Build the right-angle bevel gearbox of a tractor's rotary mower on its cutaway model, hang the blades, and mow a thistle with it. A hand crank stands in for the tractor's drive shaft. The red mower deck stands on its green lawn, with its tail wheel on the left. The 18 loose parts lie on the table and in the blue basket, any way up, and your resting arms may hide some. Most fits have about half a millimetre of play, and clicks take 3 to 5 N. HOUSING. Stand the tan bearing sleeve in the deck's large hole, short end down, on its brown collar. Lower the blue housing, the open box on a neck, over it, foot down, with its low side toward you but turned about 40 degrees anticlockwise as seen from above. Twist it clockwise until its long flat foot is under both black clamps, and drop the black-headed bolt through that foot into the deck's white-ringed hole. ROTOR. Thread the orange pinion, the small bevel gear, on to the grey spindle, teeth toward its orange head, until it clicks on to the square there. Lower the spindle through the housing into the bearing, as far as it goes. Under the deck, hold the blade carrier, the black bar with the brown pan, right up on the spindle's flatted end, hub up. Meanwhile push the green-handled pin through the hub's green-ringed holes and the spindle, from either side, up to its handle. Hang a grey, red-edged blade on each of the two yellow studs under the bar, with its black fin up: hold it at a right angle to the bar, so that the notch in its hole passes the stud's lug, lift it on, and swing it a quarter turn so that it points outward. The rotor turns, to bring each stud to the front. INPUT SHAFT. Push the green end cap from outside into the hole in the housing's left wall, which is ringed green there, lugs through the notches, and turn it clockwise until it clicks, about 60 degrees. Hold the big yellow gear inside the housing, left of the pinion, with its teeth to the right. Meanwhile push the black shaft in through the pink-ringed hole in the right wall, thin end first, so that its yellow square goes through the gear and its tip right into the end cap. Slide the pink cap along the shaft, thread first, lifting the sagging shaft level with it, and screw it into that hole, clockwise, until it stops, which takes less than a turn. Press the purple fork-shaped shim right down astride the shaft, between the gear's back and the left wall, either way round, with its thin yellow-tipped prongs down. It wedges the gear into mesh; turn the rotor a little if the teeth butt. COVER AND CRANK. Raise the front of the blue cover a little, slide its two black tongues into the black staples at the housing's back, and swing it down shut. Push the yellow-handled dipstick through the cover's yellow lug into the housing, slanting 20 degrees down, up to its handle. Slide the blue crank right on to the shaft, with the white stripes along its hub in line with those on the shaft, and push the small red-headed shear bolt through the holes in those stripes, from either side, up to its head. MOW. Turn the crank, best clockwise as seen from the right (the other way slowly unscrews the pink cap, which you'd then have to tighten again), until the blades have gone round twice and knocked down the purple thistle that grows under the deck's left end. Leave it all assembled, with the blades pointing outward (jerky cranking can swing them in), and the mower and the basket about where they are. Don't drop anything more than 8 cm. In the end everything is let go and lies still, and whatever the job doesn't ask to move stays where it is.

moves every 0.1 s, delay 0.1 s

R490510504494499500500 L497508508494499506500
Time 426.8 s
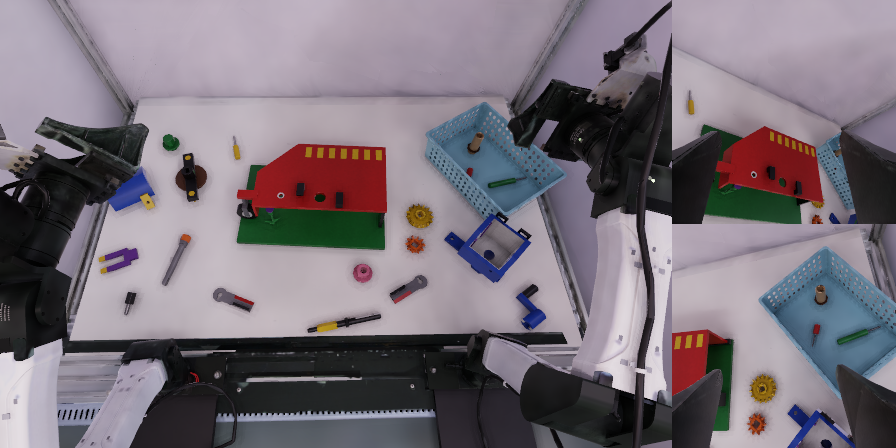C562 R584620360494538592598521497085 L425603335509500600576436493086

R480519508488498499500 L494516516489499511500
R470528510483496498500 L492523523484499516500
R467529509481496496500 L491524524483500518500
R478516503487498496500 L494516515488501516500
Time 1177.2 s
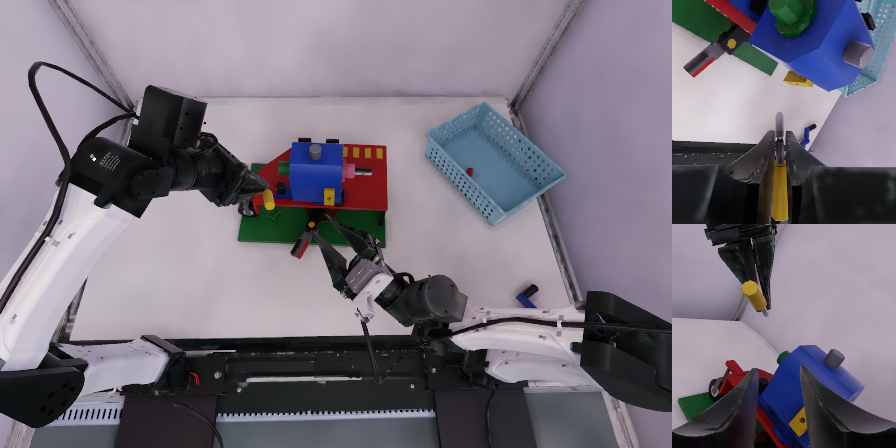C562 R493636319423463552564449558030 L471637338537577552560437550005

L513510492493496507496
L509507491495497507496
L509506490496498507496
L508505490496499506496
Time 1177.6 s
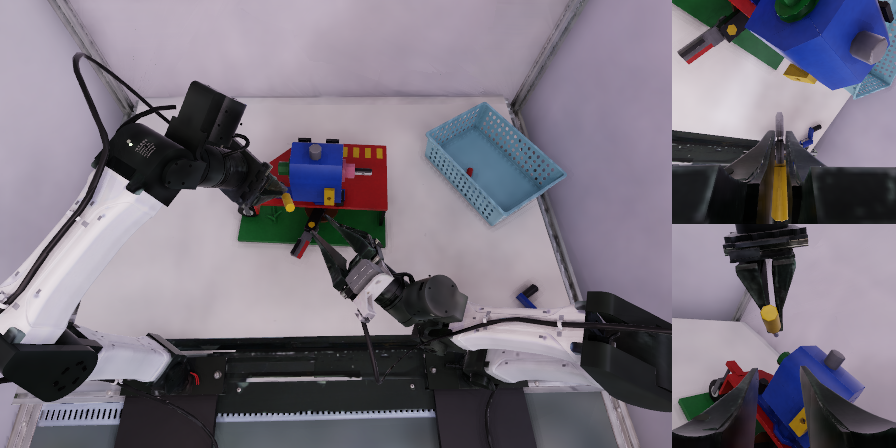C562 R493636319423463552564449558030 L476639338532581548561443555005

L505506492497499506496
L504506491497499506496
L504505491498500506496
L505505491498500506496
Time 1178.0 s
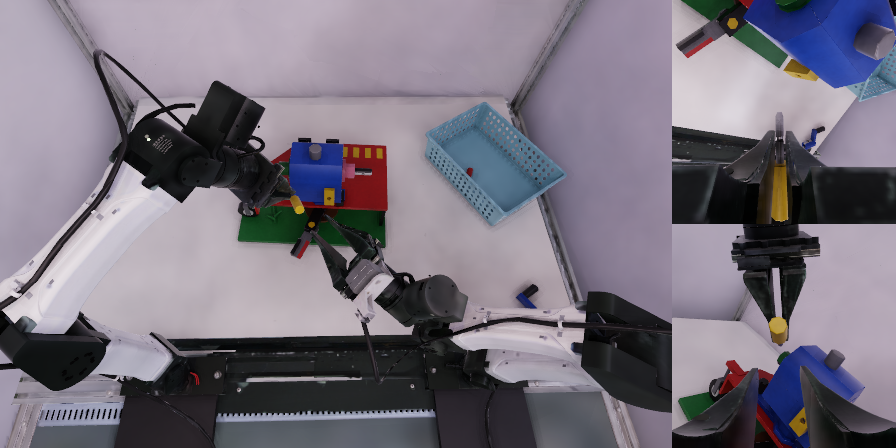C562 R493637319423463552564449558030 L479640337529583547562446557005

L505505491498500506496
L502504492498500505496
L499504492499500504496
L496503493499500504496
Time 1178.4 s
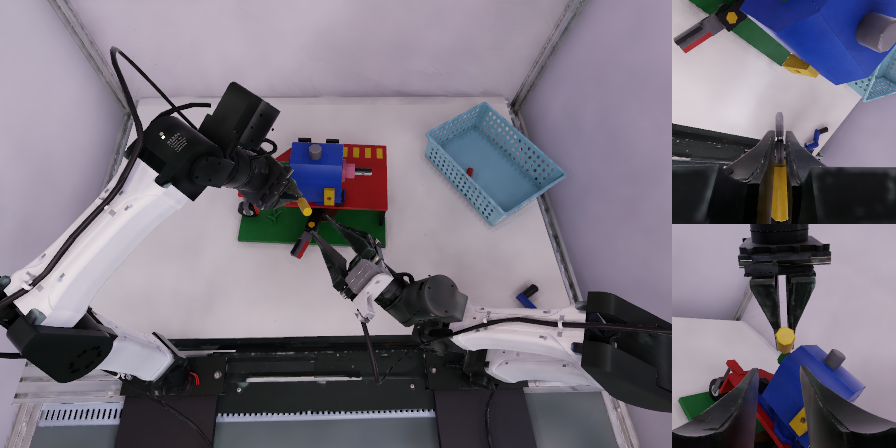C562 R493637319423463552564449558030 L481641337528585546563448558005

L496502493499501503496
L496502492499501503496
L497502493499501503496
L497502493500501503496
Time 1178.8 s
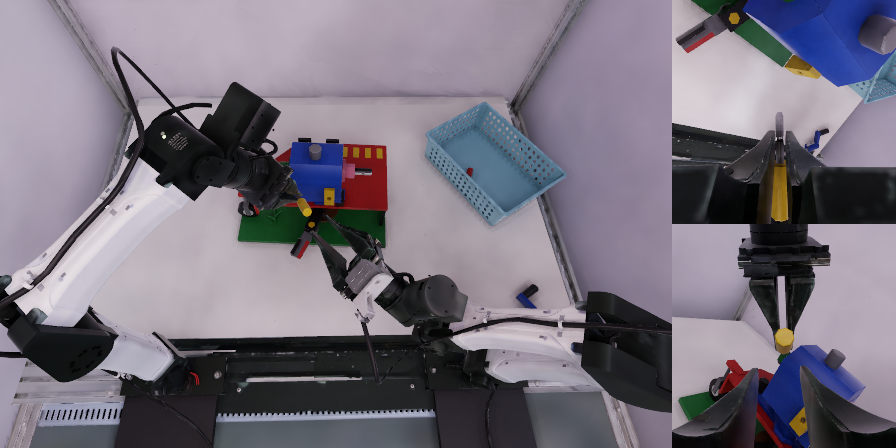C562 R493637319423463552564449558030 L481641337526585545563449559005

L498501495
L498500497
L498499499
L498498499
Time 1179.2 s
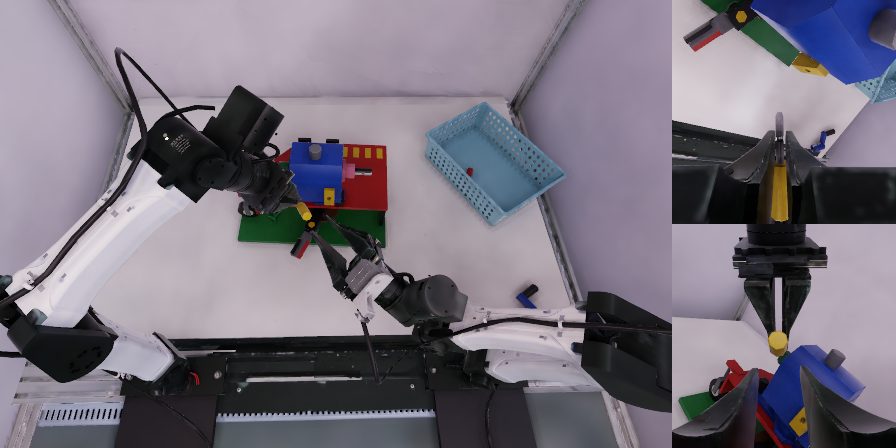C562 R493637319423463552564449558030 L481642335525586545565451558005

L499498499
L499498499
L500498499
hold
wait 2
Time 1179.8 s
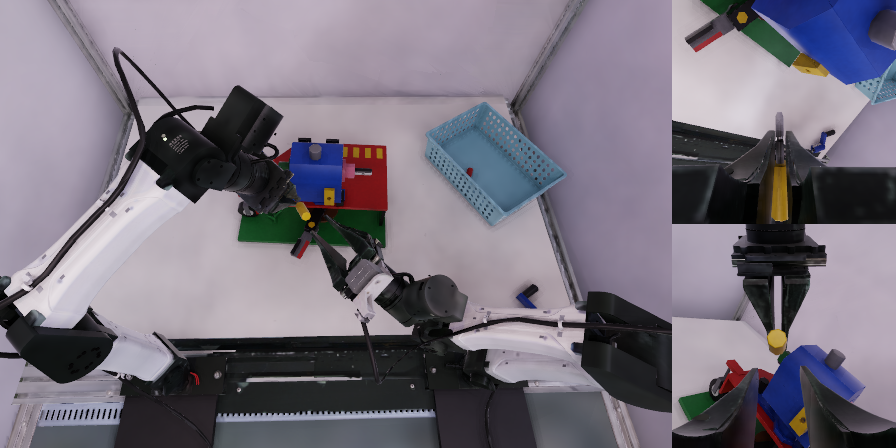C562 R493637319423463552564449558030 L480641335525586545564451558005

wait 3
R493501503496501500500
R487501505492502499500
R486501506492502499500
R483493510494502500500
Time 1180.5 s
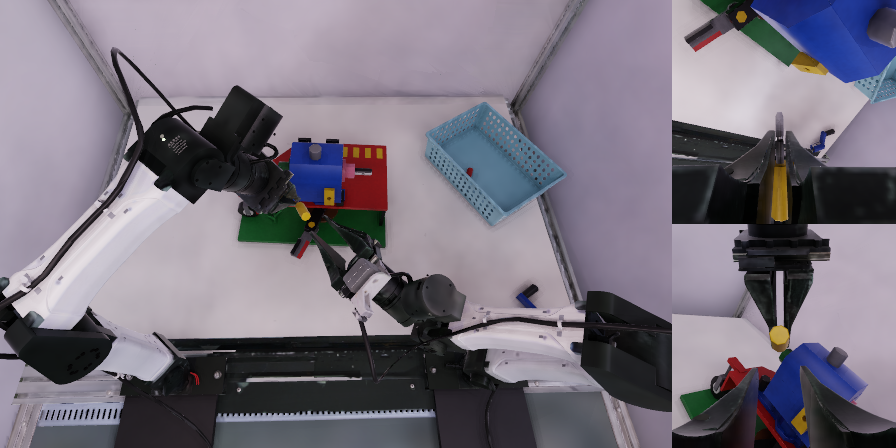C562 R491637319423466553563449559030 L480641335525586545564450558005

R484488514498503501500
R484487514
R487487513
R493491509
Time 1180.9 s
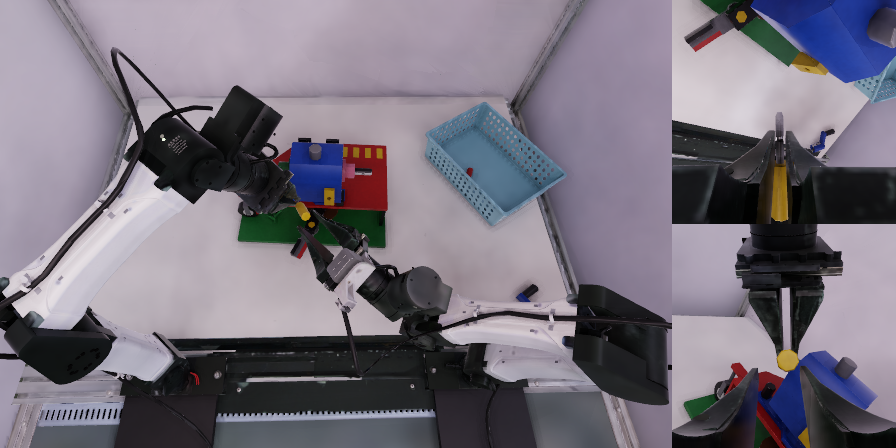C562 R486635321423467554563450559030 L480641335525586545564450558005

R496492507
R497494505
R497495505
R497494504
R497494504
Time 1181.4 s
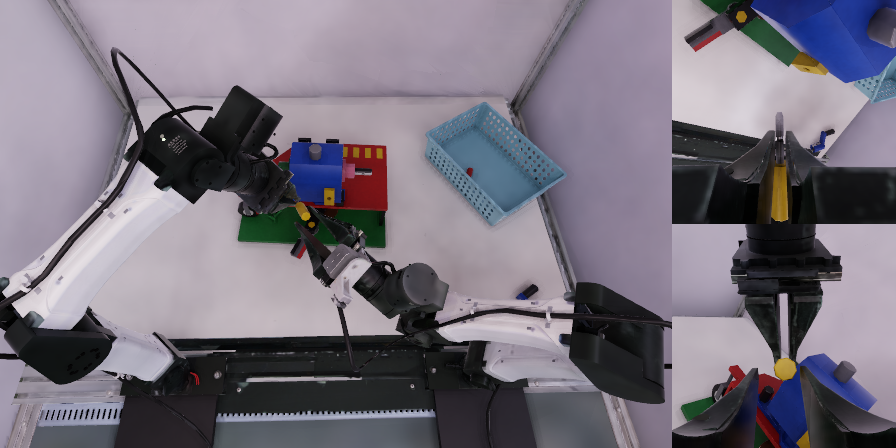C562 R486635322423467555564450559030 L480641335525586545564450558005

R497495503
R499497503
R500500502
hold
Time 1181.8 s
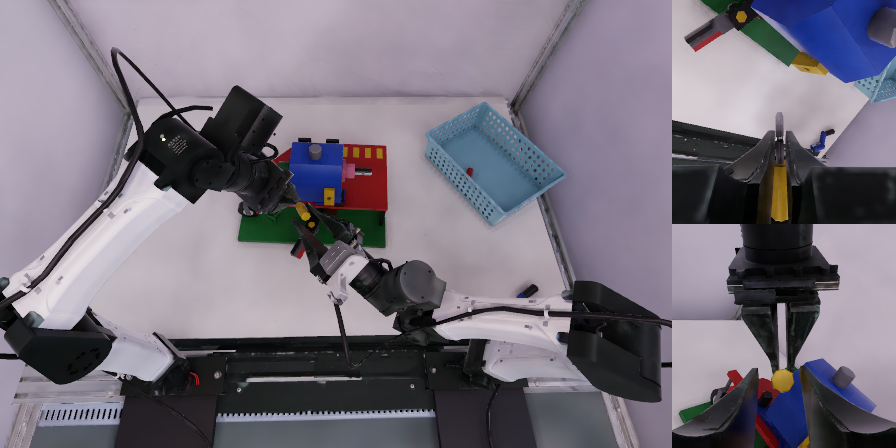C562 R485633323424466555564451558030 L480641335525586545564450558005

hold
hold
hold
R500500500500500500470
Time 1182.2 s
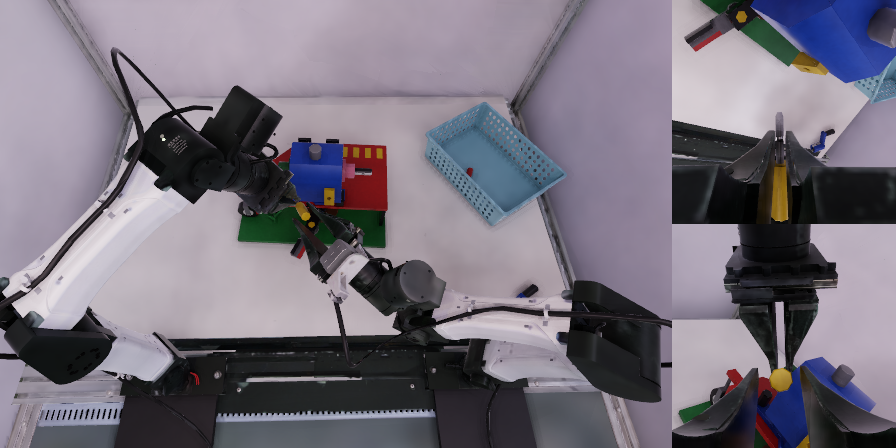C562 R485633323424466556565451558030 L480641335525586545564450558005

R500500500500500500470
R500500500500500500480
R500499500500500500486
R500500500500500500486
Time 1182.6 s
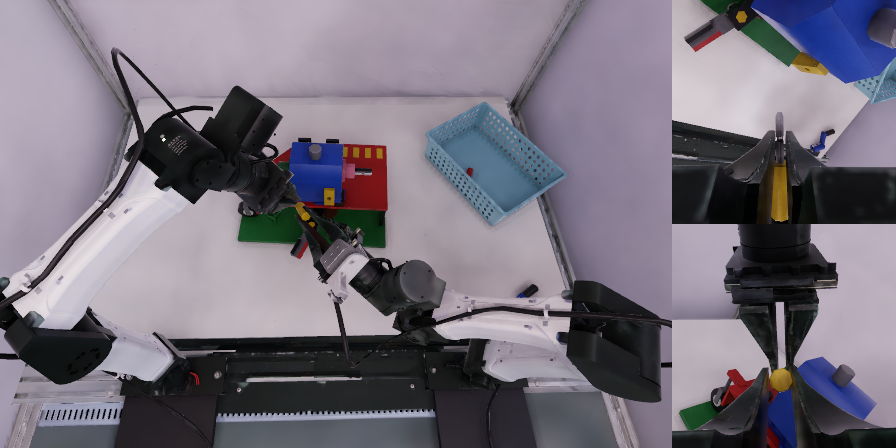C562 R485634323424466556565451559015 L480641335525586545565450558005

R500500500501500500486
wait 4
L500500500500500500514
L500500500500500500513
L500500500500500500511
R500498499
R501498499
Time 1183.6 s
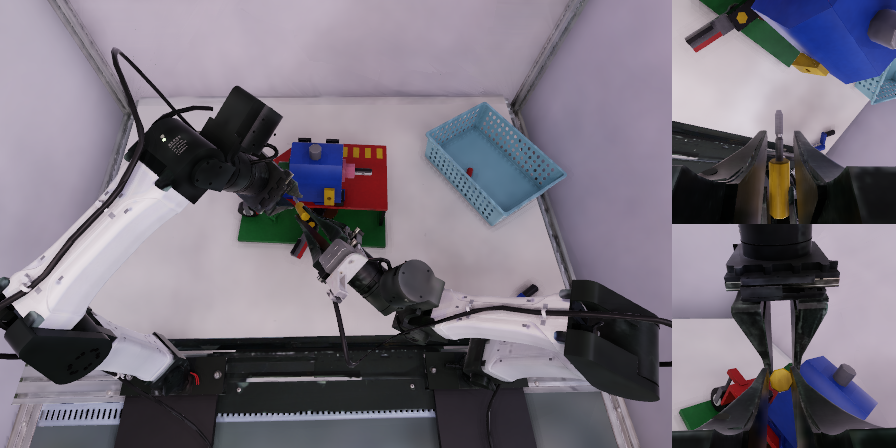C562 R485634323424466556565451558015 L480641335525586545565450558017

R501498499
R501498499
R501498499 L498493496
L496485491
L494479488
L492472485
L492478489
L492487491
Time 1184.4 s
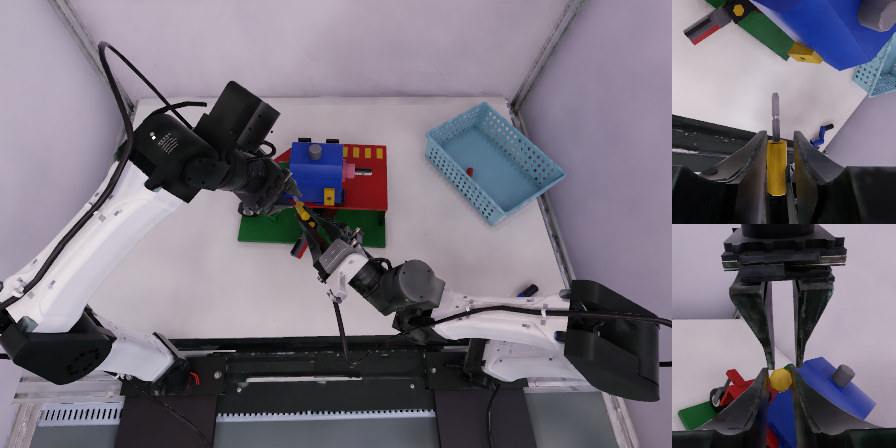C562 R485634323424466556565451558015 L480636333527585546565449556017

L492495494
L493496496
L495495497
L495494498
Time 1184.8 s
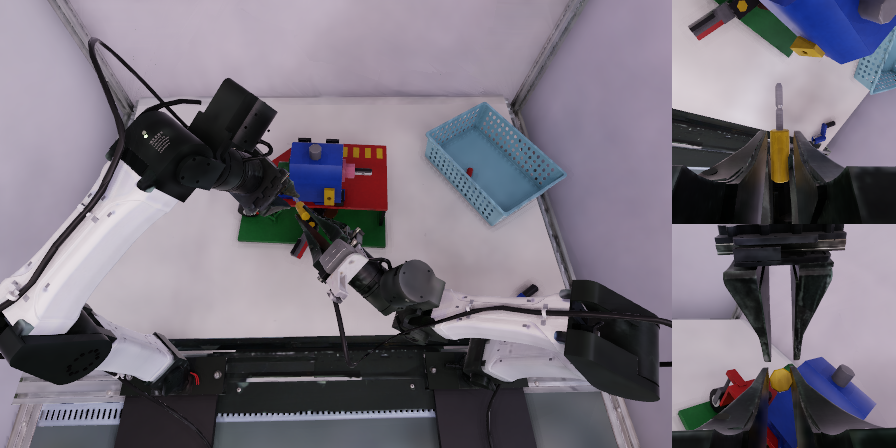C562 R485633323424466556565451558015 L479636332525586545566451557017

L496494498
L497495499
L498498500
hold
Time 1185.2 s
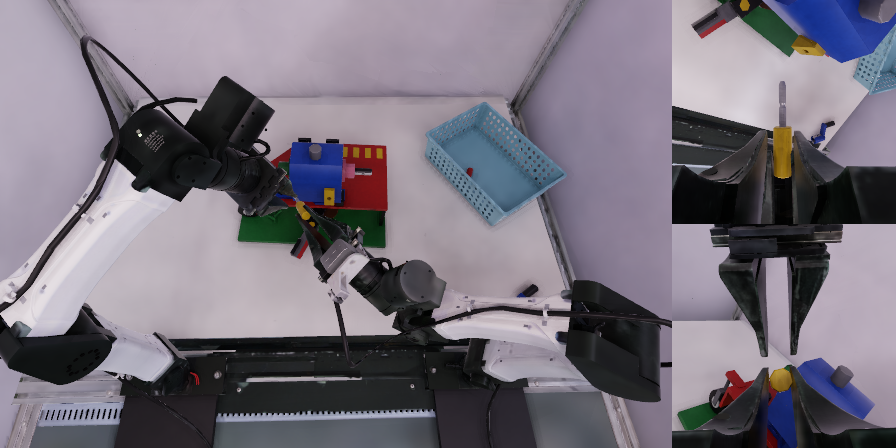C562 R485633323424466556565451558015 L479635331525586545565451558017

hold
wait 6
R504510499502503494490 L498489495
R507517497505505488490 L495479490
R510524496507507482490 L492472487
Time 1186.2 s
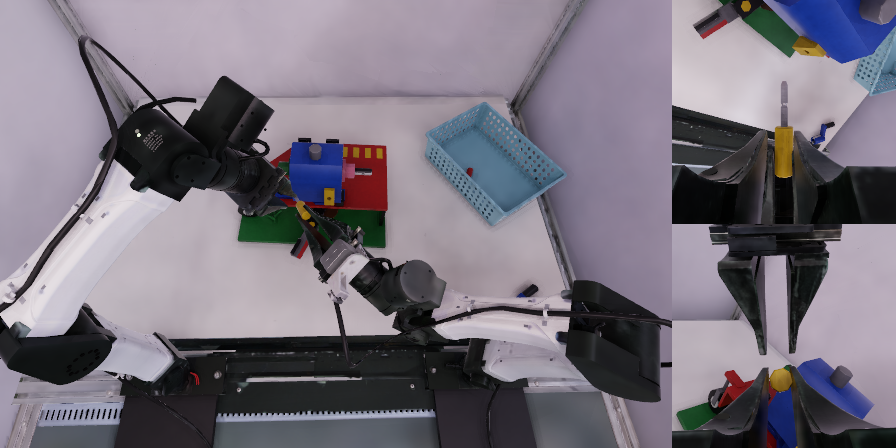C562 R486633323425466556565449556015 L478632331526585546564449557017

R510530496508508478490 L490475485
R508532497508507476490 L492492488497500503500
R508534499508507476490 L495506492495500505500
R508533499507507476490 L499515496494500505500
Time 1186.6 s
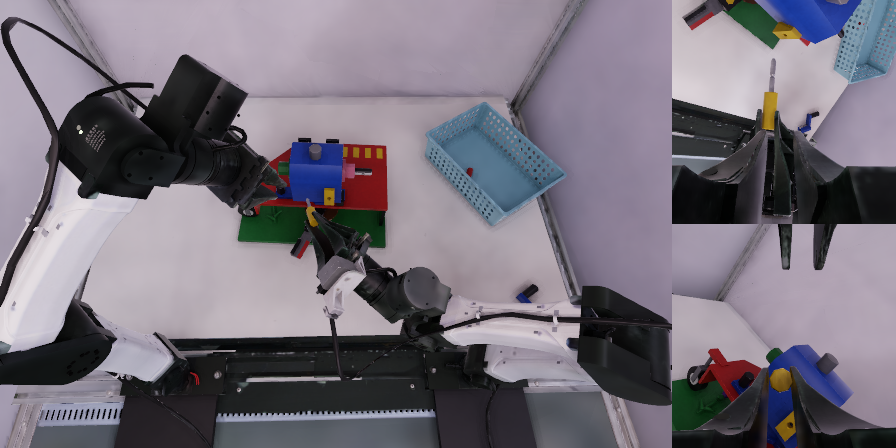C562 R489638322423473558559434547015 L476622327528582550563445556017

R507531498507506477490 L501514499495500504500
R506528498506505479490 L502512501496500504500
R507527499506504480490 L503512501496501503500
R507527502505504481490 L503511501496501503500
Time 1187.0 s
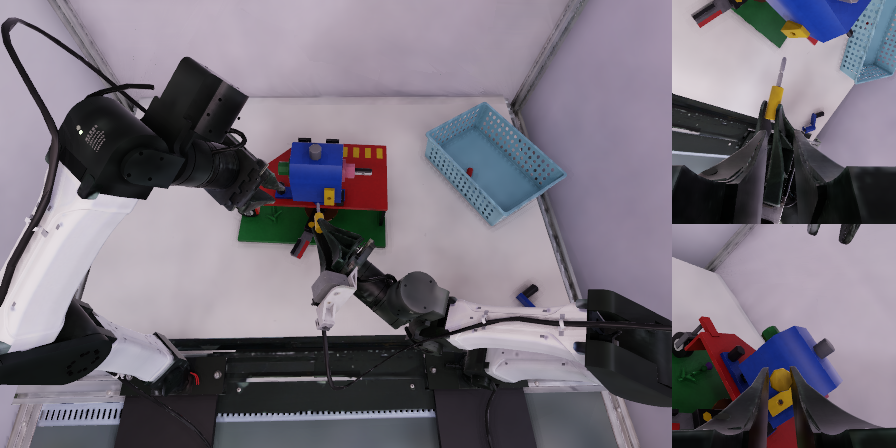C562 R491644322422481560549422539015 L475623327526584548563448557017

R507527504505503482490 L503508501497501502500
R505525508504502485490 L501506500
R504523510503502488490 L501503499
R503520511502501490490
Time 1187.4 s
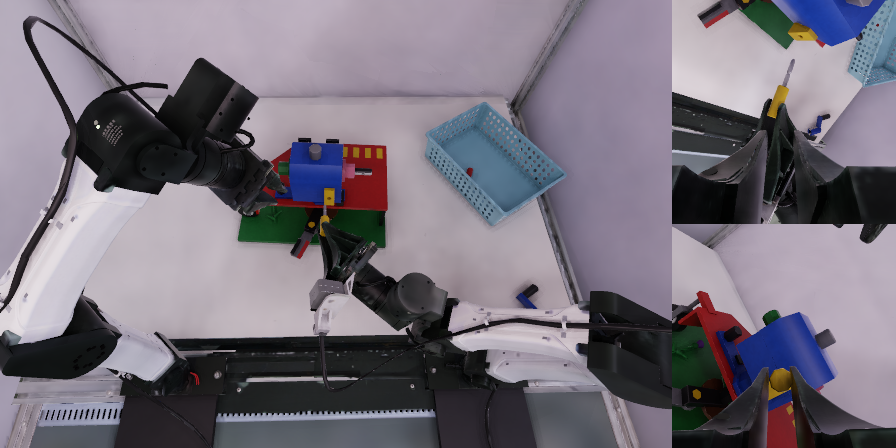C562 R493647323422487561540415533015 L476625327525585546564450558017

R499519507500500492490
R498517506500499494490
R498516506499498495490
R499515508499498496490
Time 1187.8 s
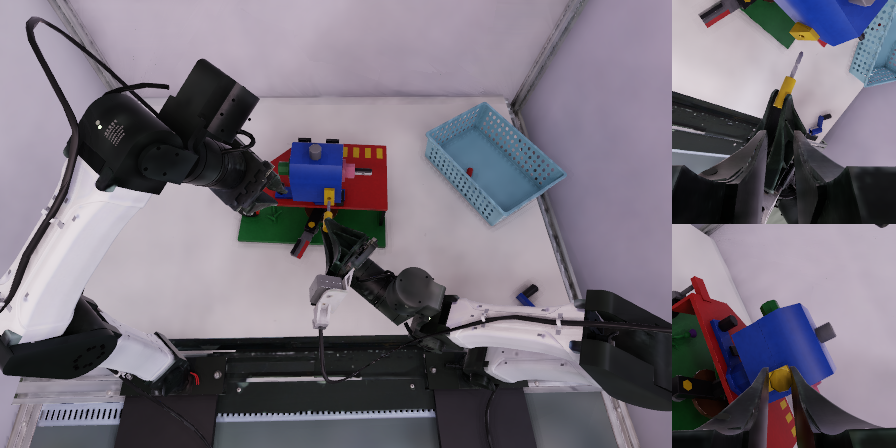C562 R494650326422489562537412531015 L476626327525586545565451558017

R499513507499498497490
R498511504499498498490
R497510500
R498508499
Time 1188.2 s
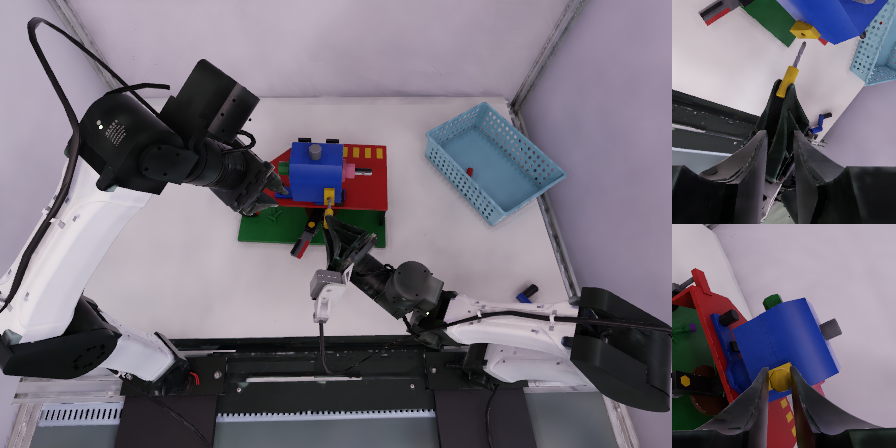C562 R494651328422491562535412531015 L476626327525586545565451558017

R498507499
R498508500
R499507500
R500505500
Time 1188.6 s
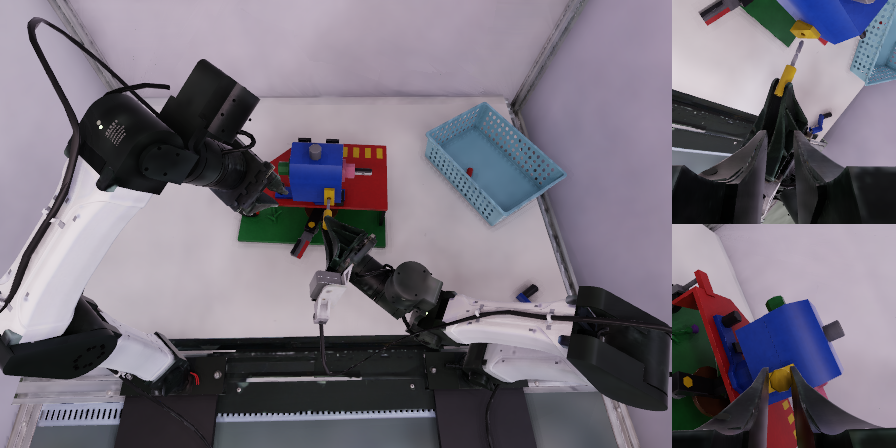C562 R493652328421491561534412532015 L476626327525586545565451558017

hold
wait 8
R500501503
R501502506
R500502506500501500490
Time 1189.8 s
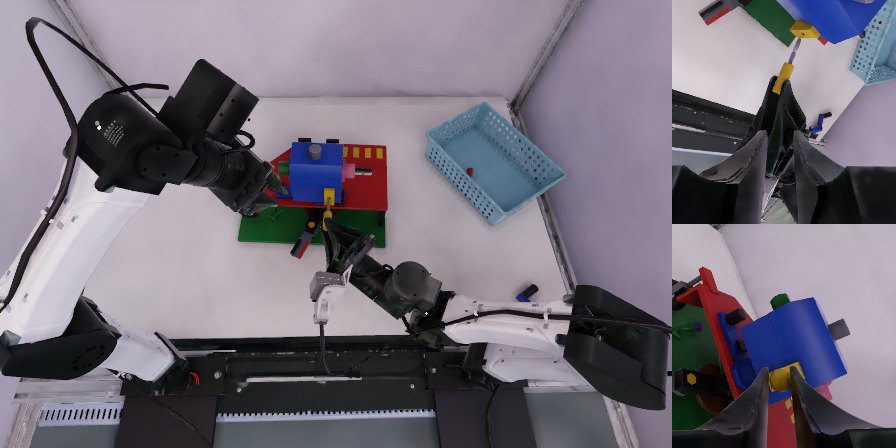C562 R494653328421491561534412532015 L476625327525586545565450558017

R499503504
R497503500
R498501500
R498501500
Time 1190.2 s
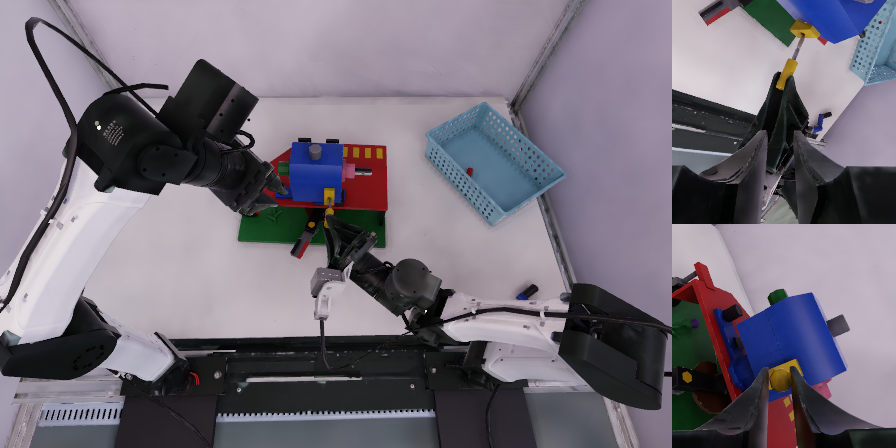C562 R494653330422492562535412532015 L476625327525586545565450558017

R498501500
R498501499
R498500499
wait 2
R499499498
R498498495501499500490
R498497494
R498498497
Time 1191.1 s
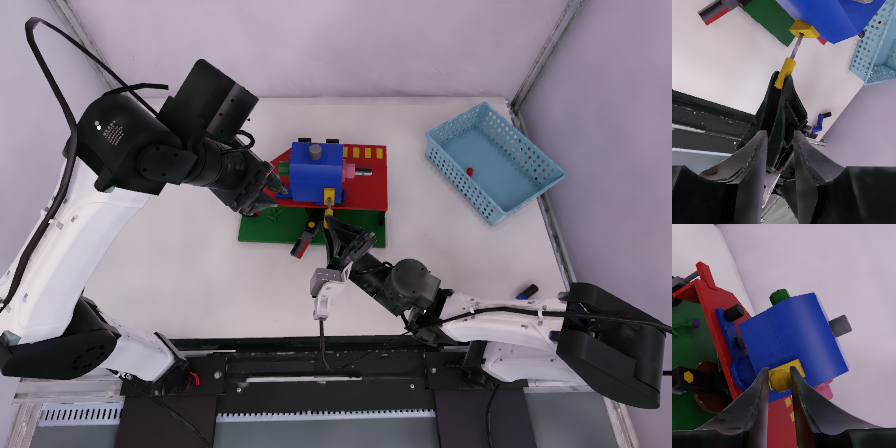C562 R493654329421492561534412532015 L476625327525585545565450558017

R500499501
R500499502
R500499502
hold
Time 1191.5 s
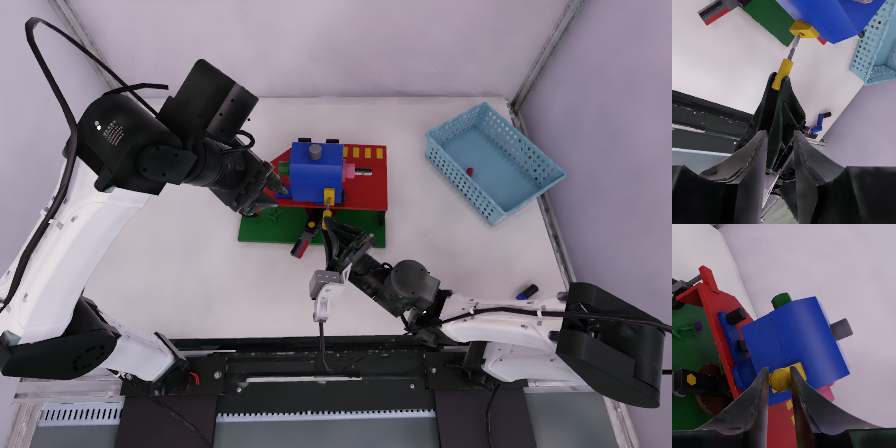C562 R493654329421492561534412532015 L476625327525585545565450558017

R501498501
R501498501
R501498501
hold
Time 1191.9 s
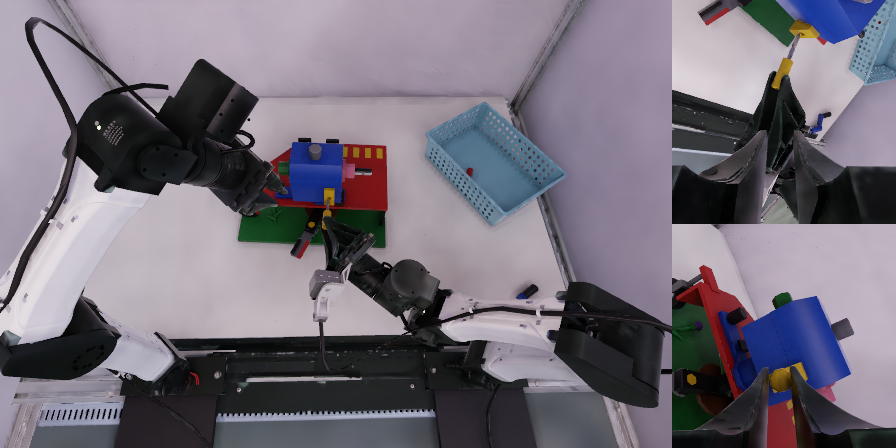C562 R493654329421492561534412532015 L476625327525585545565450558017

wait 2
R501498501
R502498502
R502498501
R501498500
R500498499
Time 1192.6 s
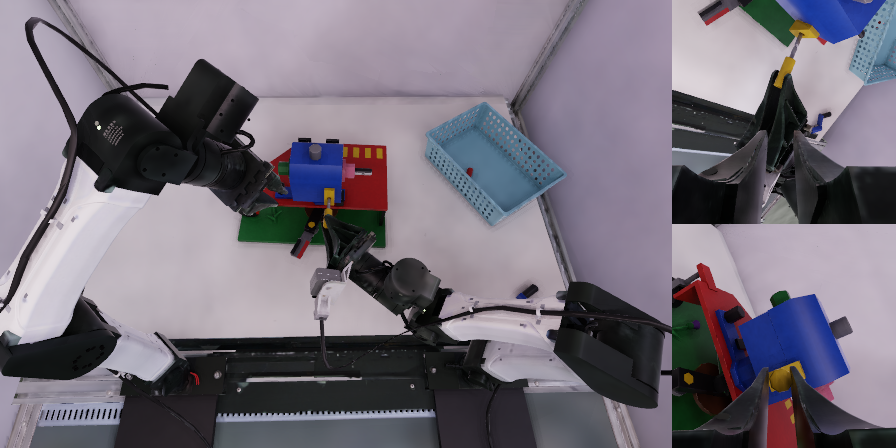C562 R494654330421492561534411532015 L476625327525585545565450558017

R500498499
R500498499
hold
hold
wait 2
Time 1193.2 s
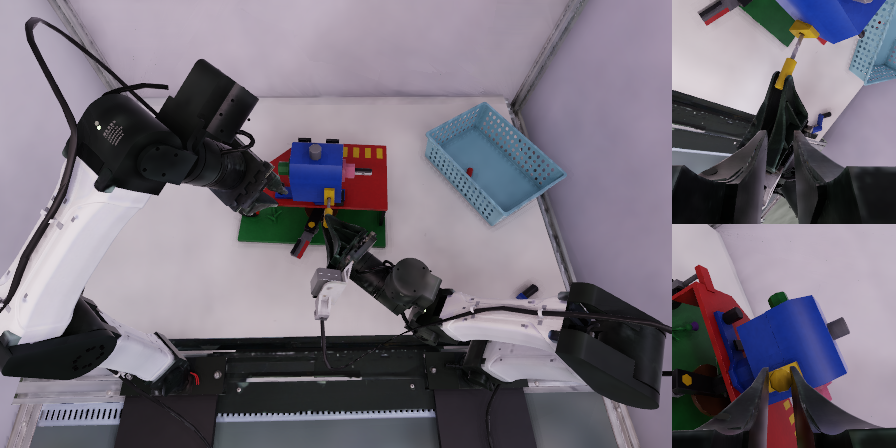C562 R494653330421491561534412532015 L476625327525585545565450558017

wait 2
R500503503
R500504506
R499505507
R499505506
R498503504
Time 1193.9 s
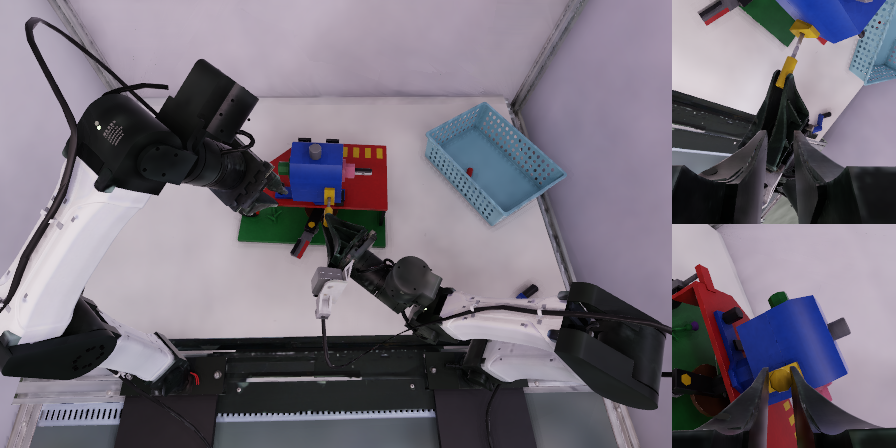C562 R494654331421492560533411532015 L476625327525585545565450558017

R499500502
R499501502
R499501502
R499500502
R499500502
hold
